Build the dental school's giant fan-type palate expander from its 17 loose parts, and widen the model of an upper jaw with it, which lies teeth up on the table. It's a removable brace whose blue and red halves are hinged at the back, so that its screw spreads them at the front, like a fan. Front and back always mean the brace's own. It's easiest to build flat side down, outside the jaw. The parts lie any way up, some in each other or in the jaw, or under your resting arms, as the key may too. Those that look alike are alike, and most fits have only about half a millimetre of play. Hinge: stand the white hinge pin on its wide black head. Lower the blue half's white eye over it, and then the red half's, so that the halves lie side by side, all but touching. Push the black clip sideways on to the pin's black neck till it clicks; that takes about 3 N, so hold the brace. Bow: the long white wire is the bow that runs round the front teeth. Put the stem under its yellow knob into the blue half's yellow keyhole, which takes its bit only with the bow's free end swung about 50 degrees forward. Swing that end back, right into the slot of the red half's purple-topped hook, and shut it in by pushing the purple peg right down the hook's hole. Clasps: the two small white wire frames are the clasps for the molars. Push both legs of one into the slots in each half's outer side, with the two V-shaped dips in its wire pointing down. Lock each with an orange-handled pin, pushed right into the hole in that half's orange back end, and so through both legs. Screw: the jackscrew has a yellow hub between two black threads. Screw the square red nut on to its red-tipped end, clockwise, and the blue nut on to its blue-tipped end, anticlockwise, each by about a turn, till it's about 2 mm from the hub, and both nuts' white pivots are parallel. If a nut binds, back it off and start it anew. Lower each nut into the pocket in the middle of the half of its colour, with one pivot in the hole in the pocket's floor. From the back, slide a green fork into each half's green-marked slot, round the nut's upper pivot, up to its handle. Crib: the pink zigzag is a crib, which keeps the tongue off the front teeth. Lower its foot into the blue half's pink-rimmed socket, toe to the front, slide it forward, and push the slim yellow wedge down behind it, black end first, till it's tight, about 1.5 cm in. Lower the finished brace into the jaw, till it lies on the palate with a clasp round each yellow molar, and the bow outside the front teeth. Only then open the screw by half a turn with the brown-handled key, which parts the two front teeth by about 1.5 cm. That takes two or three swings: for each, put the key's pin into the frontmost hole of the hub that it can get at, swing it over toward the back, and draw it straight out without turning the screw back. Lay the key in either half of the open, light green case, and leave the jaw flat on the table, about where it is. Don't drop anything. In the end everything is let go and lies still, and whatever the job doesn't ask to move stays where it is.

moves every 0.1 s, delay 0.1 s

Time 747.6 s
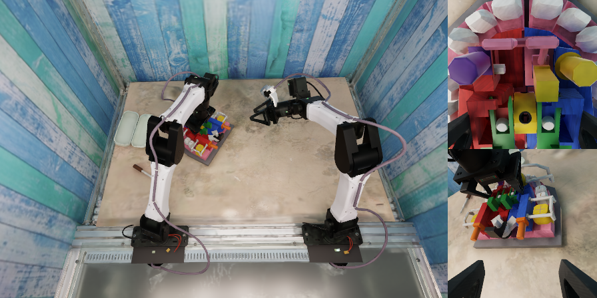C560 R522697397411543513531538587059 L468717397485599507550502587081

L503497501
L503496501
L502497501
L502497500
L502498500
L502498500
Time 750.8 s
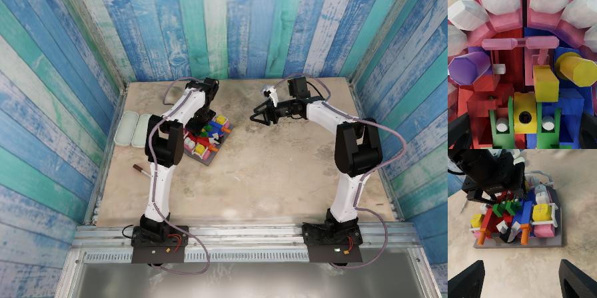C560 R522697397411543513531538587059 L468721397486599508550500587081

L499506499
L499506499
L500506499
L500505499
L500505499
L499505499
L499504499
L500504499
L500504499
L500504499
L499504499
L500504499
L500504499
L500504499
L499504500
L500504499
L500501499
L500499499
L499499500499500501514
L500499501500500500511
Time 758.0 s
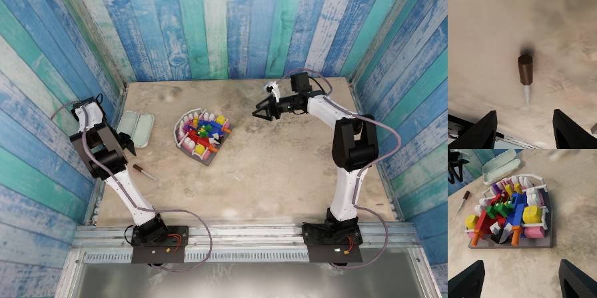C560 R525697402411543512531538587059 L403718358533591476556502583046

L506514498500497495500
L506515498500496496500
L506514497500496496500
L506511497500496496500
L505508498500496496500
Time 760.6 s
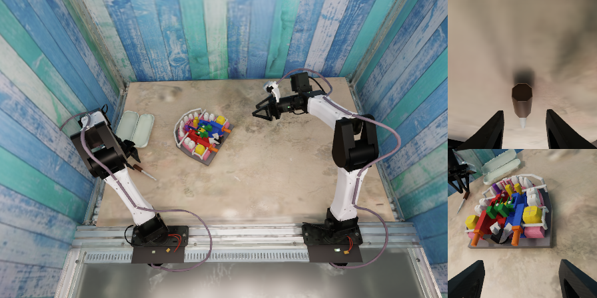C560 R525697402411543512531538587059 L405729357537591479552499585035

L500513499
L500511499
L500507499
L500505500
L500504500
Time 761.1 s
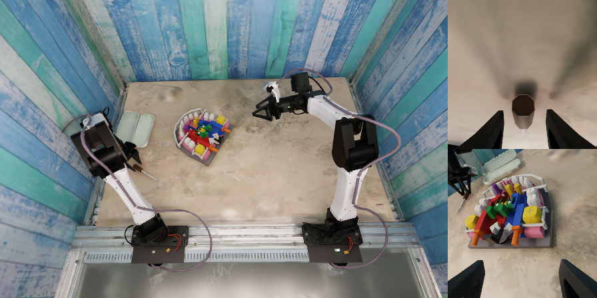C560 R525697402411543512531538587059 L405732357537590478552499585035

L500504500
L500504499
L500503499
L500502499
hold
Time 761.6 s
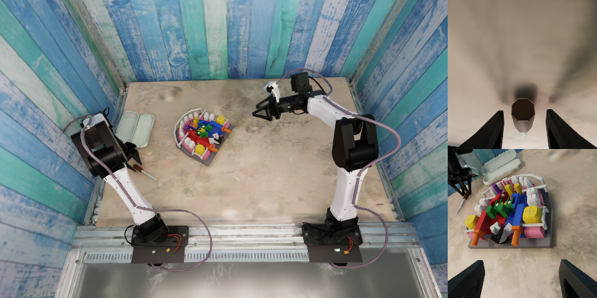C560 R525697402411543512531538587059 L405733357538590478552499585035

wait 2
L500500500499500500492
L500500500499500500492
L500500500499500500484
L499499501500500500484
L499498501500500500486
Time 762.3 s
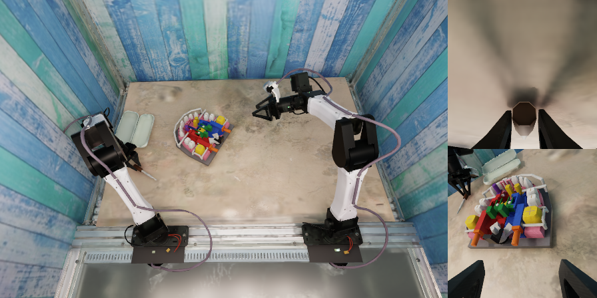C560 R525697402411543512531538587059 L405733357538590477552499585016

L499498501500500500489
L499498501500500500494
L499498501500500500494
L499498501500500500494
L499498501
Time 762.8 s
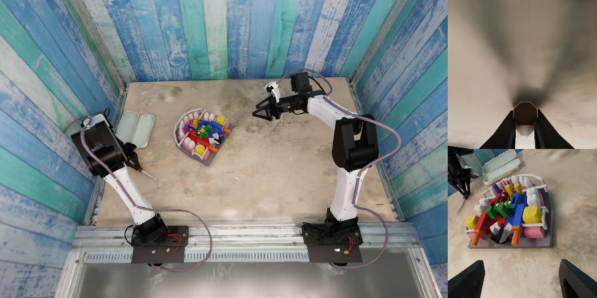C560 R525697402411543512531538587059 L405733357538590477552499585015

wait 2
L501499499
L501499498
L501499498
L501499498
hold
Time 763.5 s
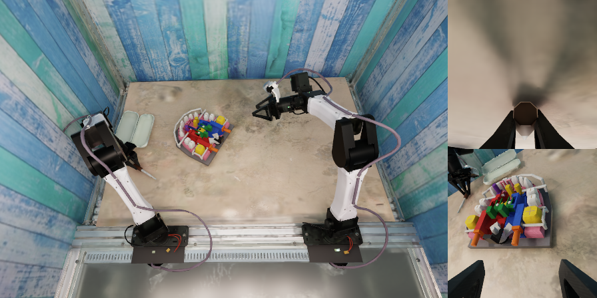C560 R525697402411543512531538587059 L405733357538590478552499585015

hold
hold
hold
L502489498
L503479497499501499490
L507467505505504499490
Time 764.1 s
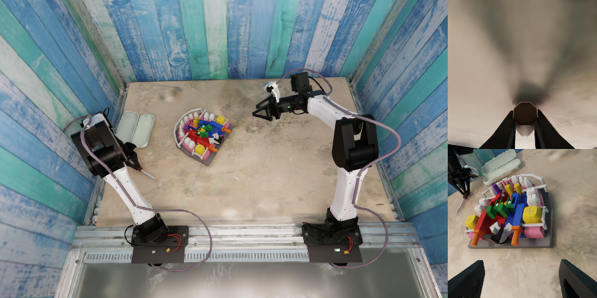C560 R525697402411543513531538587059 L406732356539589476552500585016

L509457515512506501490
L514457524520509502490
L518457531525512503490
L522462534527514503490
L522467535528515503490
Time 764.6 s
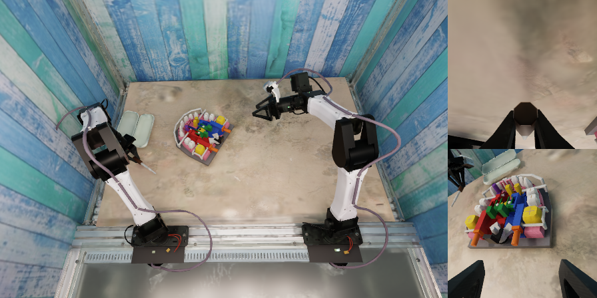C560 R525697402411543513531538587059 L410720362537592486559489580015

L520470537530514503490
L519470537531514503490
L520470537531515503490
L522470536530516503490
L523470536530516503490
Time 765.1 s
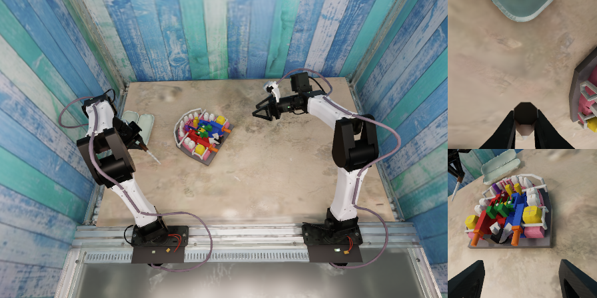C560 R525697402411543513531538587059 L417710372534594506571471564015

L524469536531516503490
L524467535532516503490
L524464536532517503490
L525462536533517503490
L525461536533517502490
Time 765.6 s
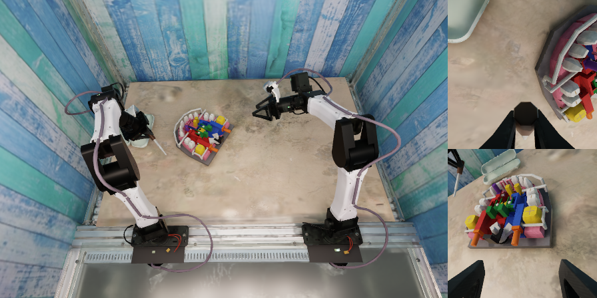C560 R525697402411543513531538587059 L425701379535591522581459542015

L526458536534517503490
L526457535534518503490
L528457534534518503490
L528456534535518503490
L528456533536518503490
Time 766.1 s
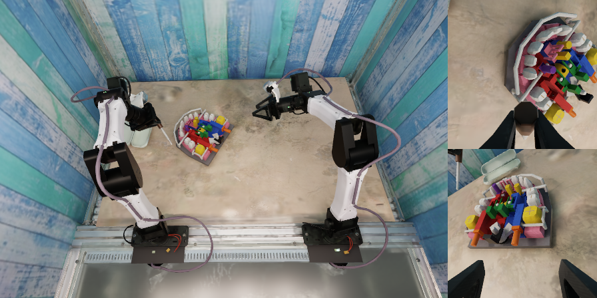C560 R525697402411543513531538587059 L434692387539584538587453515015

L529456531536518503490
L530456530537518503490
L531456530537519502490
L531456528538519502490
L531456528539519503490
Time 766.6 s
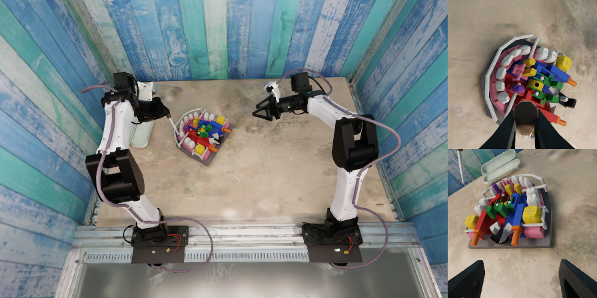C560 R525697402411543513531538587059 L443685394546573550588454487015

L532458525540519503490
L533457524541519503490
L533460523541519502490
L532463522542518502490
L531473519540517502490
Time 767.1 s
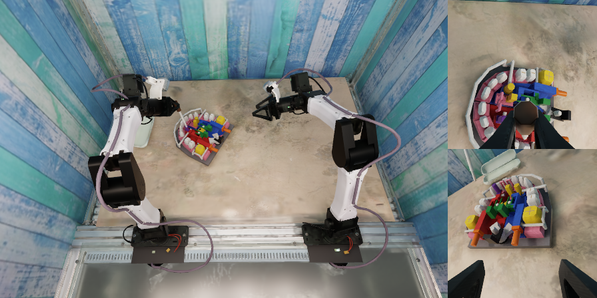C560 R525697402411543513531538587059 L453683399555560558584462460015

L530481515537515502490
L524486512531511501490
L518486510526507501490
L513481510523505500490
L511480509521504500490
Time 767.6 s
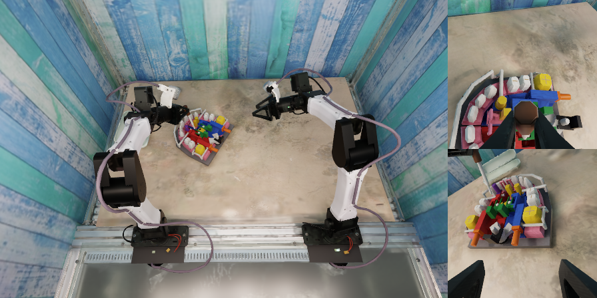C560 R525697402411543513531538587059 L459692399560553560580469448015

L511481509519504500490
L511482508518503500490
L511482507517503500490
L510483507516503500490
L508483507515503500490
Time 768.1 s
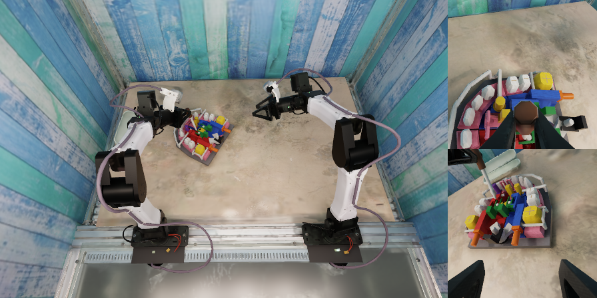C560 R525697402411543513531538587059 L461695399561551561579471446015

L508484507514502500490
L508486507514502500490
L508486506513502500490
L508483508514502500490
L507481509514502500490
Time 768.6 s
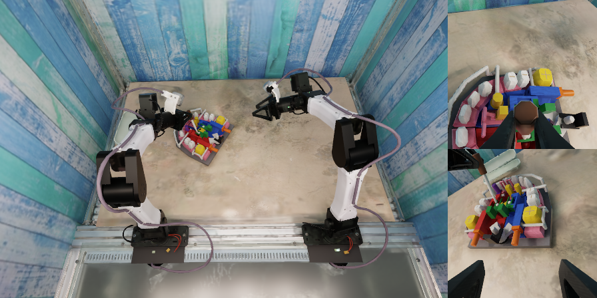C560 R525697402411543513531538587059 L461697398561552560579470446015

L507480509514502500490
L506481509514502500490
L506481509514502500490
L506481509514502500490
L505481509513502500490
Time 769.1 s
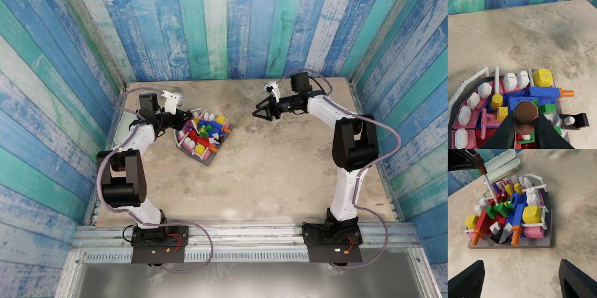C560 R525697402411543513531538587059 L462697398561550561578472445015

L504481508512501500490
L502481508511501500490
L501483507509500500490
L500485505507500500490
L500488503505500499490
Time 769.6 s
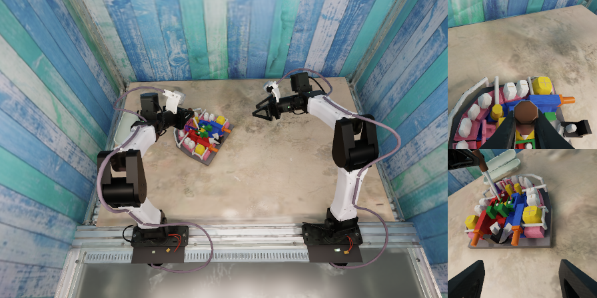C560 R525697402411543513531538587059 L463694400562546564578476442015

L500493502
hold
hold
L500502499
L500502499
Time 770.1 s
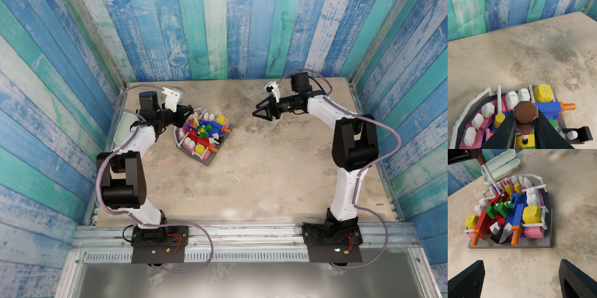C560 R525697402411543513531538587059 L463691400562543565578478441015

L500502499
L500502499
L500502499
L500502499
L500502500
L500502500
L499504500
L498505500500500501490
L498507500
L499509500
L501509500
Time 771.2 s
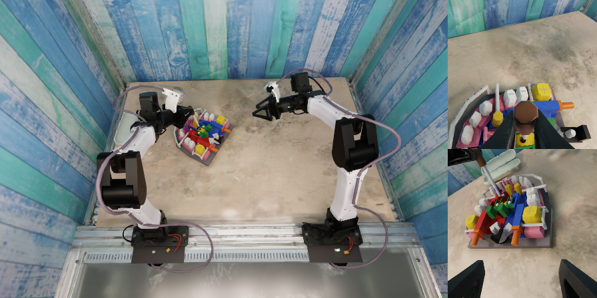C560 R525697402411543513531538587059 L463693400562544565577477441015

L502509500
L502507501
L500504503
L500502504
L500502504
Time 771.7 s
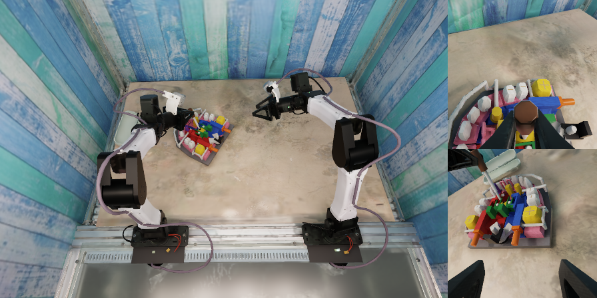C560 R525697402411543513531538587059 L463694399562544565577477441015

L500503503
L500503503
L500504503
L500504502
L499505502
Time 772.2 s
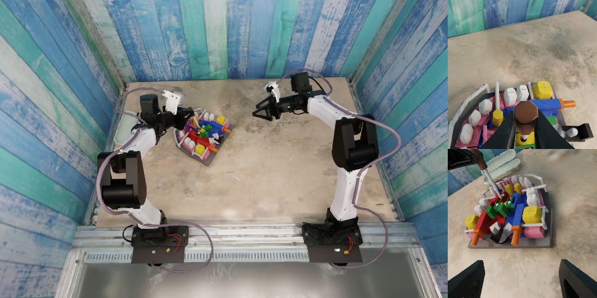C560 R525697402411543513531538587059 L463694400562543566577478441015

L499505501
L499504501
L499502501
hold
hold
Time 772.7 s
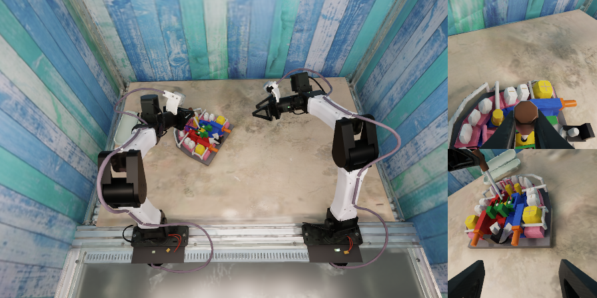C560 R525697402411543513531538587059 L463695400562543565578478441015

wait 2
L500501501
L500502501
L500503501
L501503500
L501504500
L502505499
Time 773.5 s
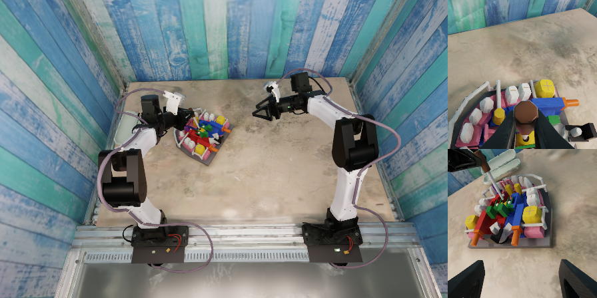C560 R525697402411543513531538587059 L463696400562544565578478441015

L502506499
L502506498
L501503499
hold
hold
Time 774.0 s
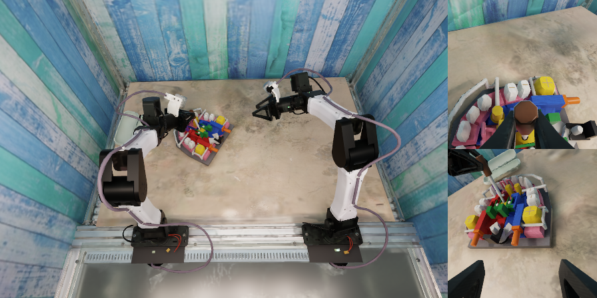C560 R525697402411543513531538587059 L464698400562544565578478441015

hold
L501502500
L502503500
L502505500
L502506500
L502507499
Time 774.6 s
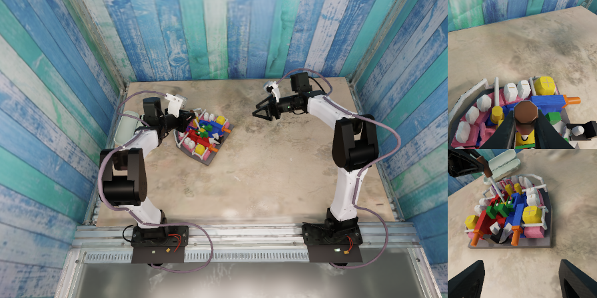C560 R525697402411543513531538587059 L464699400562544565578479441015

L503508499
L502508499
L502508498
L501508498497499499490
L501508498497499499490
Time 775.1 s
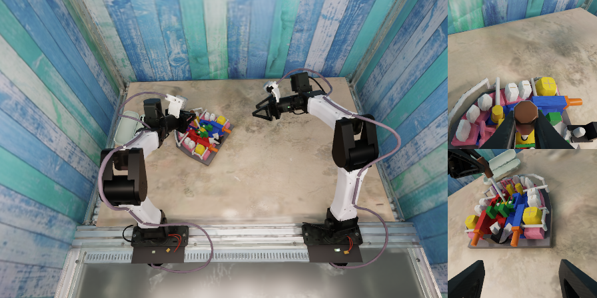C560 R525697402411543513531538587059 L464699400562542566578480440015

L501508498496499500490
L501508498496500500490
L501508498496500500490
L501508498496500500490
L501508498497500500490
L501508498497500500490
L501507498497500500490
L501507498497500500490
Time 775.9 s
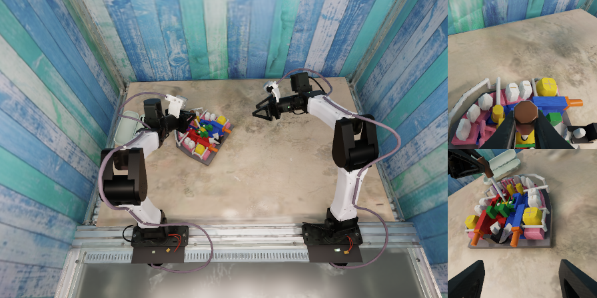C560 R525697402411543513531538587059 L464699400562542566578479440015

L501507497497500500490
L501507497497500500490
L501507497497500500490
L502506497497500500490
L502505496497500500490
L502506496
L502507496
L502508496
L502510495497501500490
L502510495497501500490
L502510495497501500490
L502510495497500500490
L502510495497500500490
L501510495497500500490
L502510495496501500490
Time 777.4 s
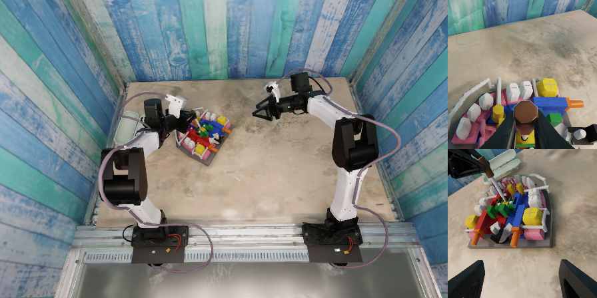C560 R525697402411543513531538587059 L465699400562541567578479441015

L502510495496501500490
L502510495496501500490
L501510495496501500490
L501510495496501500490
L501510495496500501490
L501510495496500501490
L501510495496500500490
L502510495496501500490
L501509496495501499490
L499509497494501499490
L498509498493501498490
L498508499492501498490
L497507500492501498490
L497507501492501498490
L497506501493501497490
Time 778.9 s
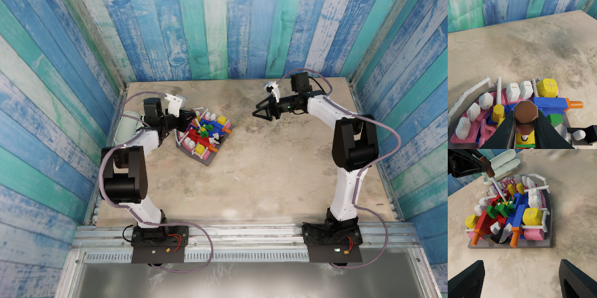C560 R525697402411543513531538587059 L464699401563542565577476441015

L497505501494501497490
L497504501495500497490
L497504501495500498490
L497504501495500497490
L497504501496501497490
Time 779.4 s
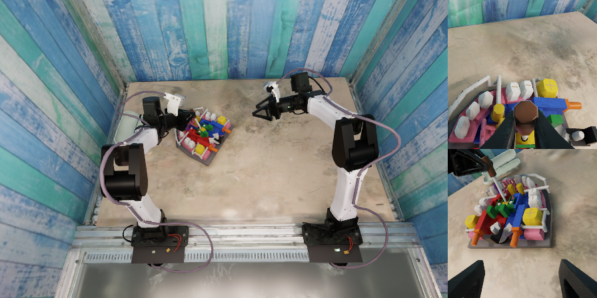C560 R525697402411543513531538587059 L464700402564542564576471442015

L496504500496501497490
L496503500496501497490
L496503500496501497490
L496503500496501497490
L496504500497500498490
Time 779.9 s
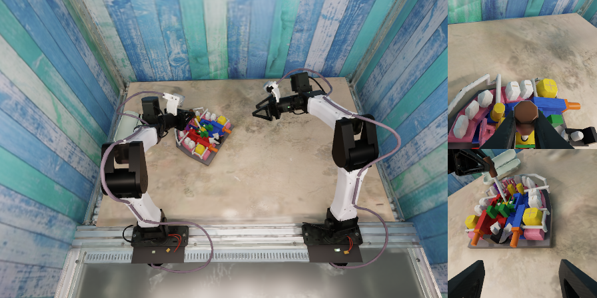C560 R525697402411543513531538587059 L463700402566541563575467442015

L496504500
L498504499
L499499499
L498495499
L498495499
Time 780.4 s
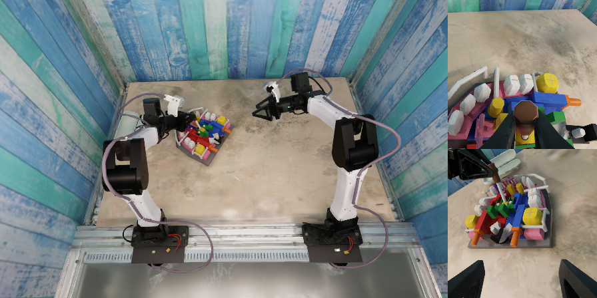C560 R525697402411543513531538587059 L464704402567543561574464444016

L497495499
L498495499
L498495499
L498495499
L498495499
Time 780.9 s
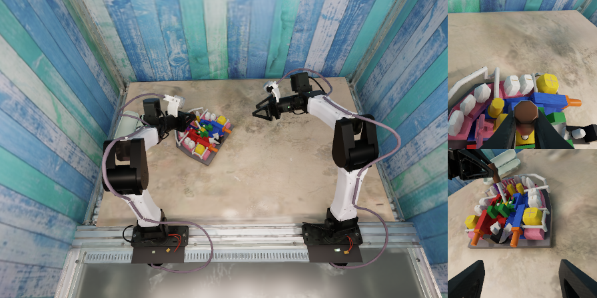C560 R525697402411543513531538587059 L464704402567543561574464444015

L498495499
L498495499
L498495499
L498495500
L499496500
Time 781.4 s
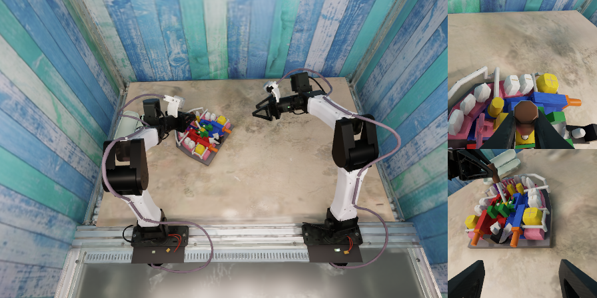C560 R525697402411543513531538587059 L464704402567543561574464444015

L499496500
L500496500
L500496500
L501496500
L500496500
L500497501
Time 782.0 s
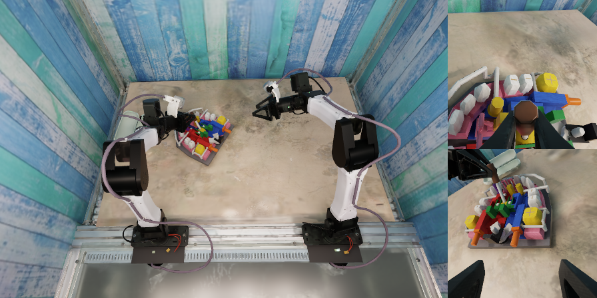C560 R525697402411543513531538587059 L463704402566543561575465444015

L501497501
L501497501
L501497501
L500497501
L501497501
L501497501
L502497500503502503490
L503496498506503507490
L504496497508504509490
L504496497508503510490
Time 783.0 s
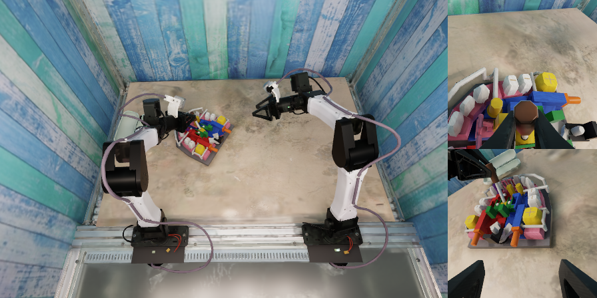C560 R525697402411543513531538587059 L464702401566543561575470441016

L505499497507503510490
L505502496507503510490
L505503496506503510490
L504503495506503510490
L504504495506503510490
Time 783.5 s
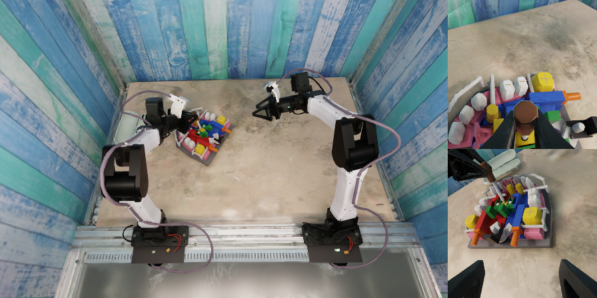C560 R525697402411543513531538587059 L467701400565545562574483435016

L504504495506502510490
L505505495506502510490
L504505495506502511490
L504506495506503511490
L504506496505503511490
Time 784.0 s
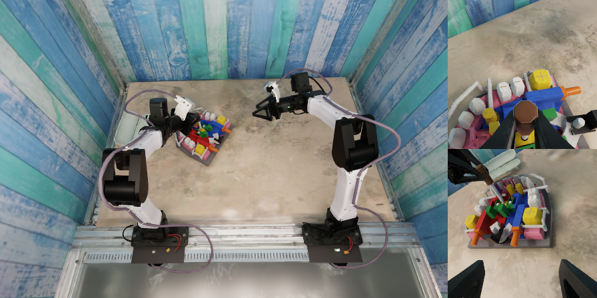C560 R525697402411543513531538587059 L470700398562547562572497430016

L504507496505503511490
L504507496505503511490
L503507496505502511490
L503507496504502511490
L503508496504502511490
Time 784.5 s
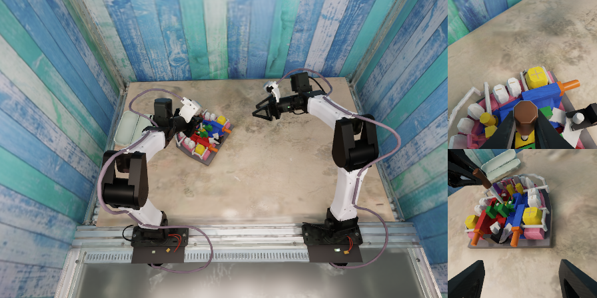C560 R525697402411543513531538587059 L473700396560551562567511426016

L503508496504502511490
L503508497504502511490
L503508497504502512490
L503508497504502512490
L502508497504502512490
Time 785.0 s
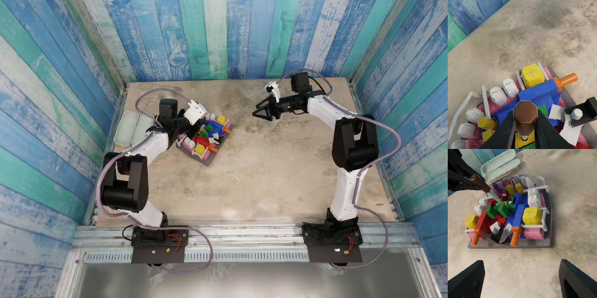C560 R525697402411543513531538587059 L475701394557554562561522424016

L502508497504502512490
L502508497504502512490
L501508497504502512490
L501508498504502512490
L501508498503502512490
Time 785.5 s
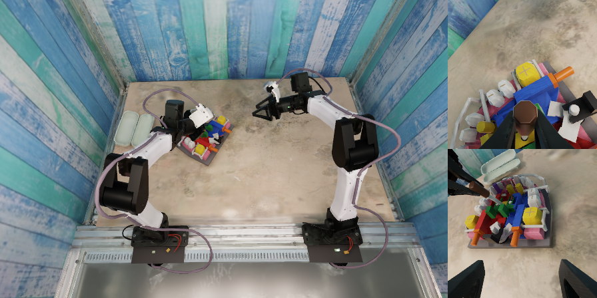C560 R525697402411543513531538587059 L478702393554558562553533422016

L501508498503501512490
L501508498503501512490
L501509498503501512490
L501509499503501512490
L501509499503501512490
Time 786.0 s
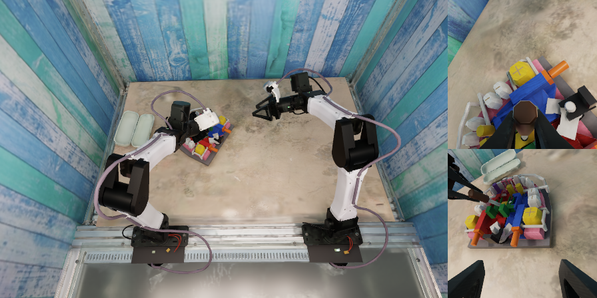C560 R525697402411543513531538587059 L481703391550561562545543422015

L501509499503501513490
L501509499503501513490
L500509499503501513490
L500509500502500512490
L500509500502500513490
